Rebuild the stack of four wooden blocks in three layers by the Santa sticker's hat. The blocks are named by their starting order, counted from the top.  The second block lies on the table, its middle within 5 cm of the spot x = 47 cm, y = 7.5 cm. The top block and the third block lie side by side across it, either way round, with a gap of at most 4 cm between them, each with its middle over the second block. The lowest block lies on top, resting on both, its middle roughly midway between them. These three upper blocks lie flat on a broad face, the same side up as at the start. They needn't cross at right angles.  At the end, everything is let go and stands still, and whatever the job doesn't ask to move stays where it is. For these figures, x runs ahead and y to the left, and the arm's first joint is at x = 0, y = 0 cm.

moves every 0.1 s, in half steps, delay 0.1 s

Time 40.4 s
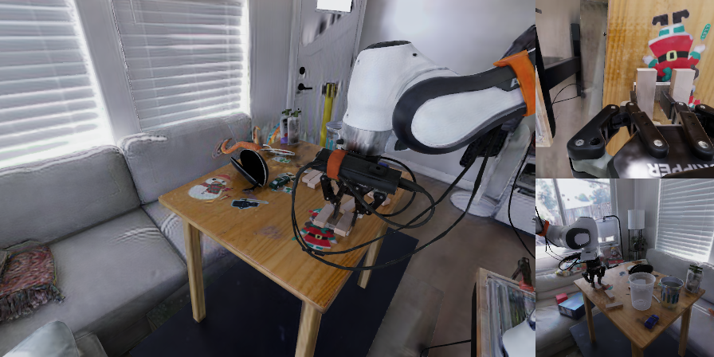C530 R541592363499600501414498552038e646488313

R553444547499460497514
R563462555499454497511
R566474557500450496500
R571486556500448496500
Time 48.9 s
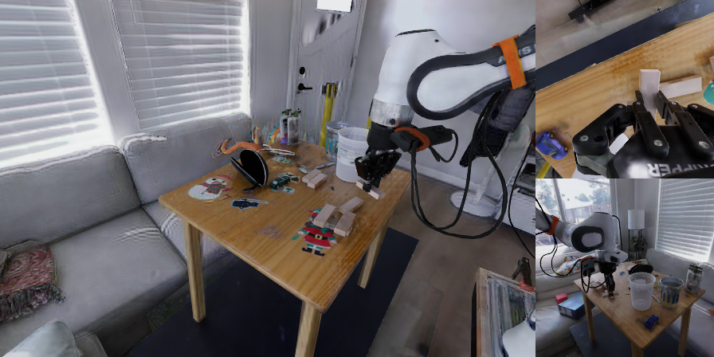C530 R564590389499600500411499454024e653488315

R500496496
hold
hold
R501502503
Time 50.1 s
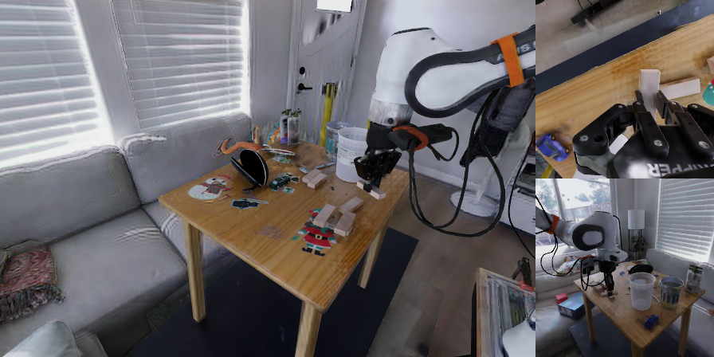C530 R564590389501600500411501455024e653488316

R479496482501488503490
R456490463501476503490
R448488457501472503490
R437486447499466502490
R431488445500462500490
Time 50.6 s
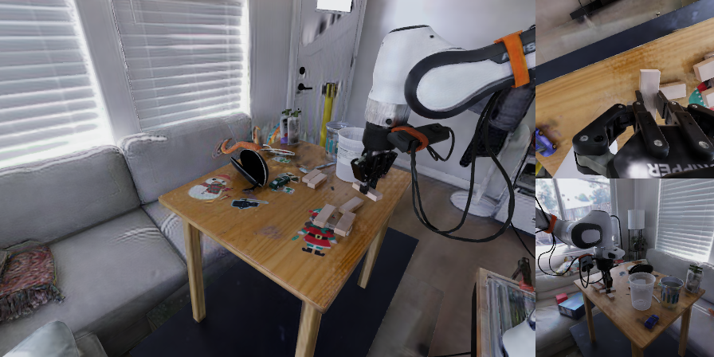C530 R558588384500600501416501446024e652488316

R436490449498462499490
R431490445498460499490
R430490442496460500490
R435490446496462500490
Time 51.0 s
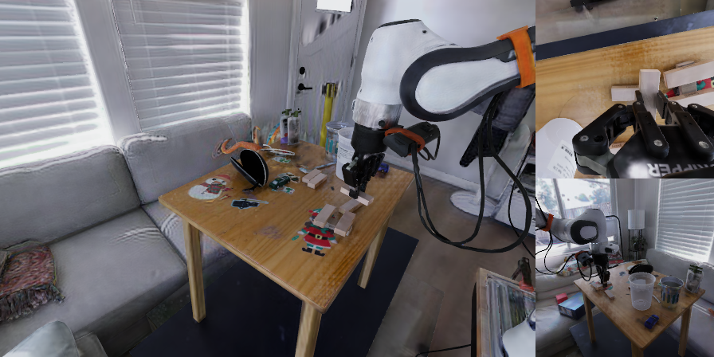C530 R549586376500600502427502432024e650488317

R438496447496466500490
R445500452494468500490
R451504459494472500490
R465504468494478500490
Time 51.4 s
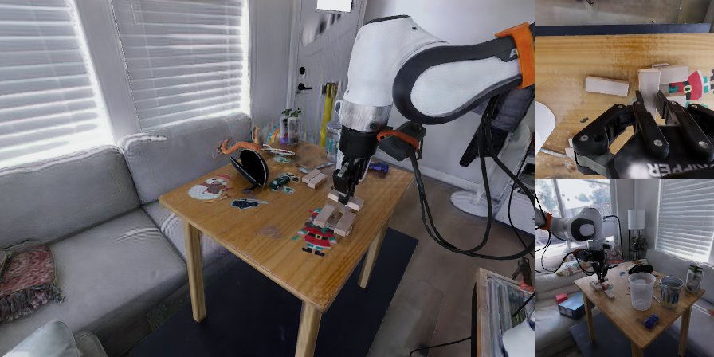C530 R541586369500600503438502422024e647488318

R473510475494484500490
R478516479496488500490
R482518480496490500490
R483516483495490502490
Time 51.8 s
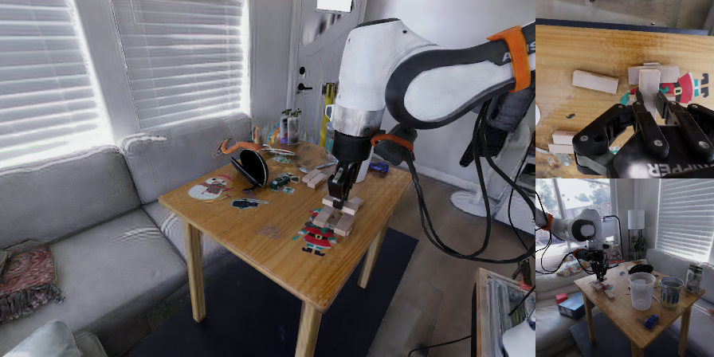C530 R538587367501600502442502418024e644488319

R483516487497492503490
R486518491496494505490
R486516493496494505490
R486516493496496505490
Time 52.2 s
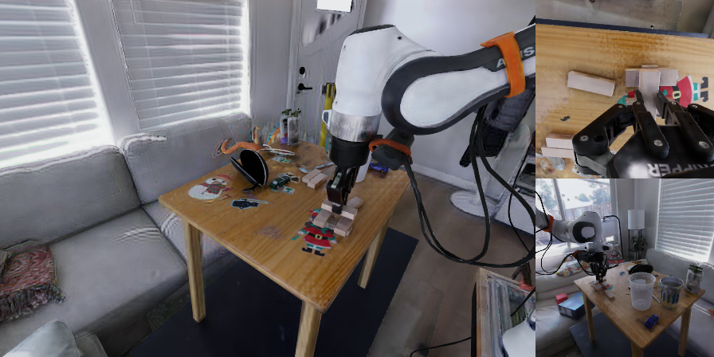C530 R538589366502600501443502418024e643488320

R488516493498496506490
R488514491498496506490
R490510492498496506490
R490508492498496506490
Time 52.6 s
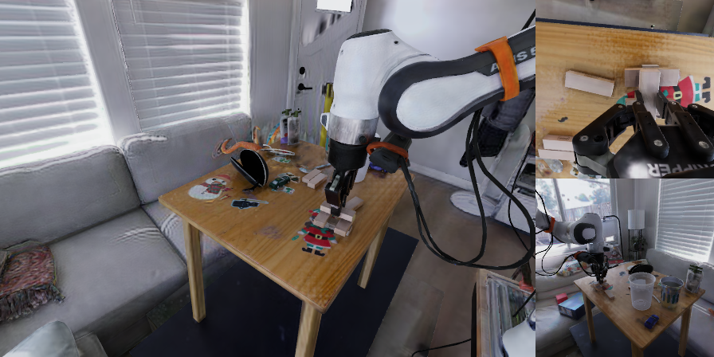C530 R538591366503600501444502417024e642488321

R490506492498496506490
R490506492498496506490
R490506492498496506490
R495506492498496506490
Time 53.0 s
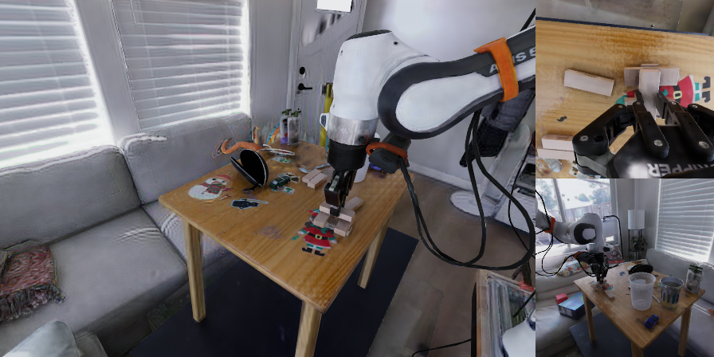C530 R537591366502600501444502417024e642488321

R498506493
R501504496
hold
R504498500
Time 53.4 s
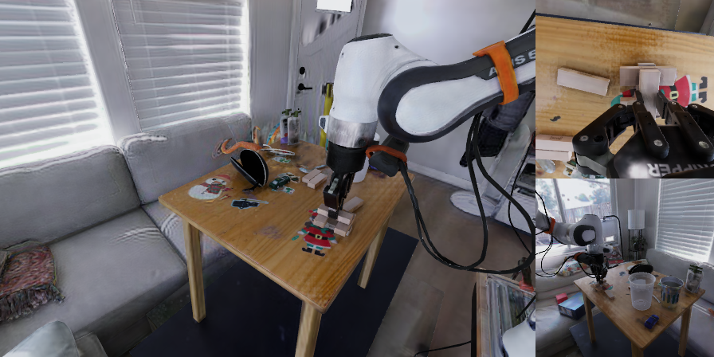C530 R536592365500600500445500416024e642488321

R504496500
R504496501
R504496501
R504496501
R503496499
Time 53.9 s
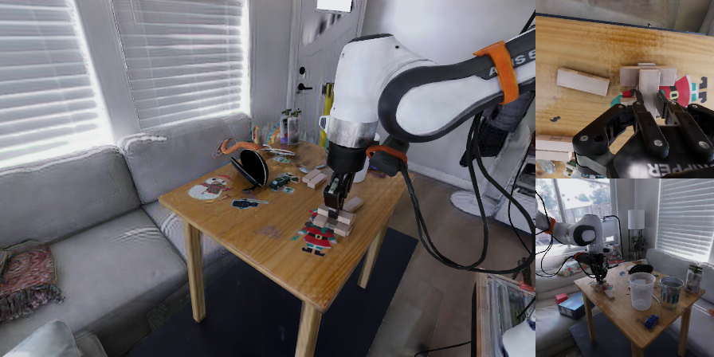C530 R536592366500600500445500416024e642488320

hold
hold
hold
hold
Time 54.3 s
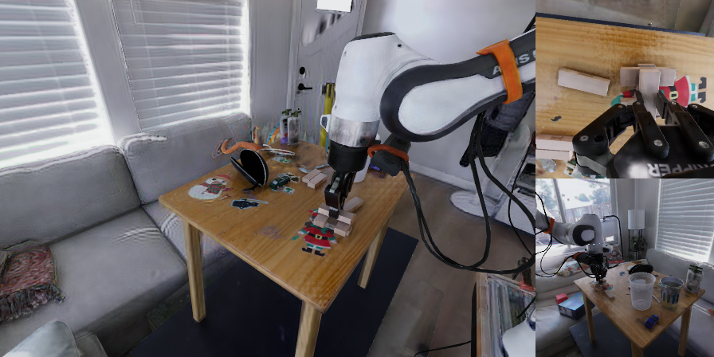C530 R537591365500600500445500416024e642488320

hold
R500504500
R500506500
R500506500498502499520
R499504502500502500520
R497504501500500500520
R497502501500500500513
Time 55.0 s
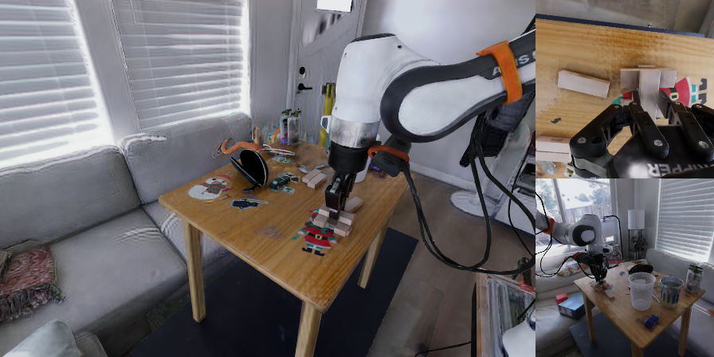C530 R537592365500600500445500416040e642488320

R497502501
R497502501
R497502501
R497502501
R497502501
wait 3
R497484501
R497466501
R503436497500500500540
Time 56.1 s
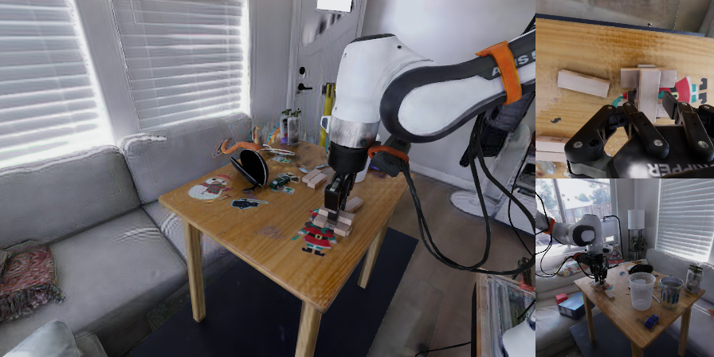C530 R536592365499600500445500416044e643488320

R512408492501500498540
R531390479499500497540
R547382471499500497531
R542412473499500497522
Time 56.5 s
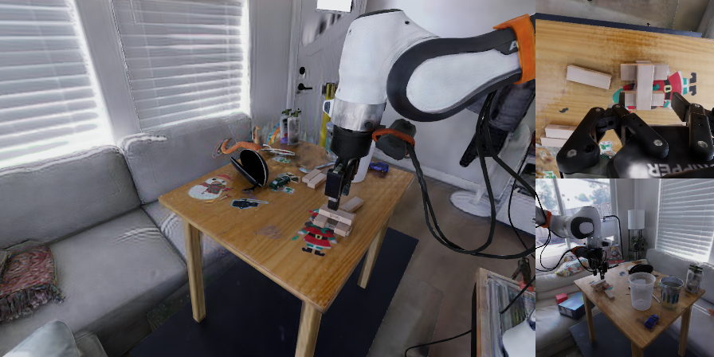C530 R538580364499600501445500417074e646488318

R531444479499500497513
R520472486499500497505
R512490490
R510496491
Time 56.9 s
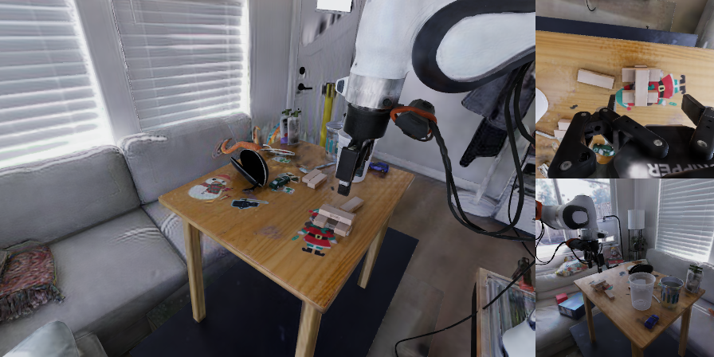C530 R540573363498600502445500417088e651488315

R510496491
R507494492
R505494493
R501492496
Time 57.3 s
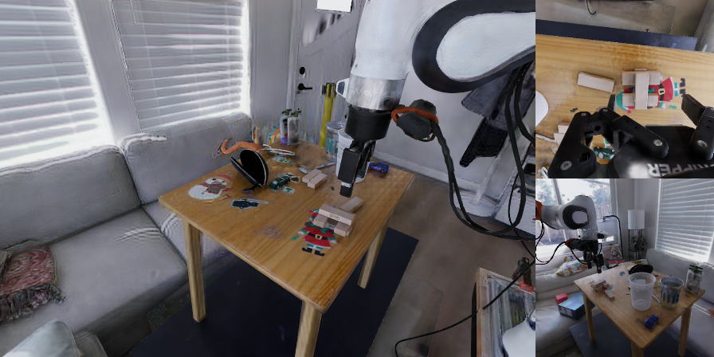C530 R542574362500600500445500417088e651488315

R501492498
R500492500
R499496502
hold
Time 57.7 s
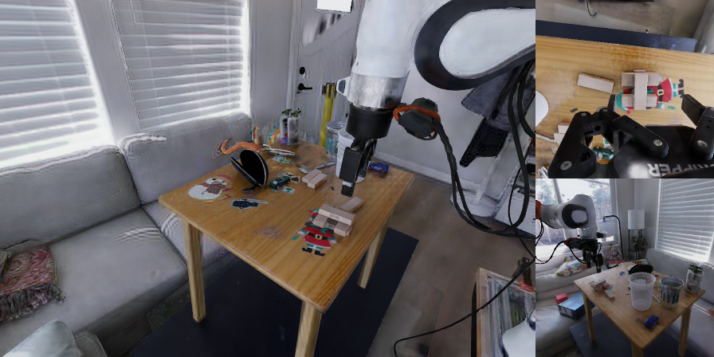C530 R542573362500600501445500416088e652488315

hold
hold
hold
hold
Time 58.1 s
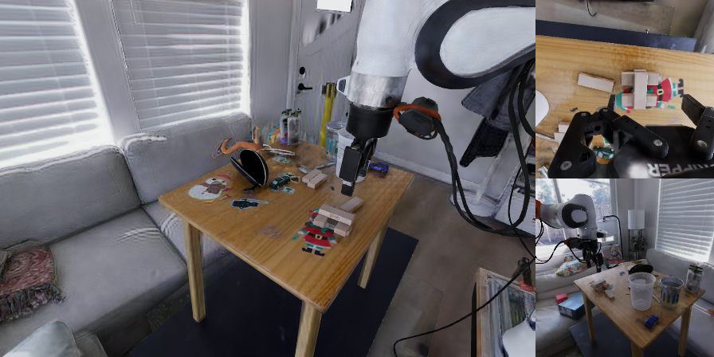C530 R542573362500600501445500416088e652488315

hold
hold
hold
hold
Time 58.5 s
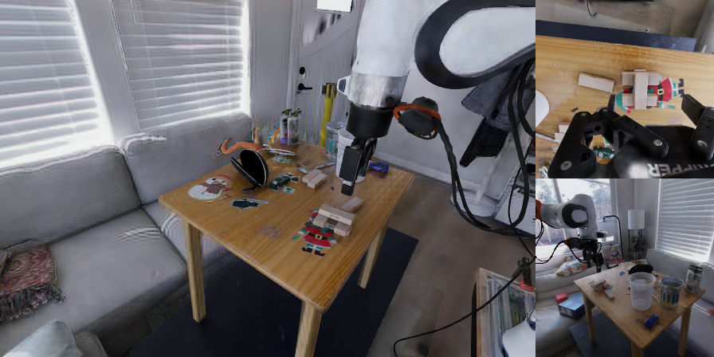C530 R542573362500600500445500417088e652488315

hold
hold
hold
hold
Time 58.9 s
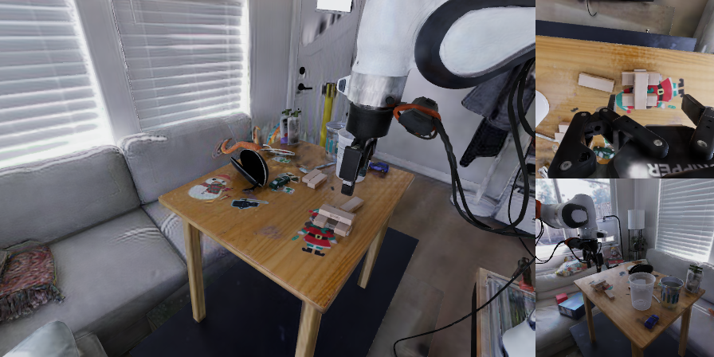C530 R542573362500600500445500417088e652488315

done
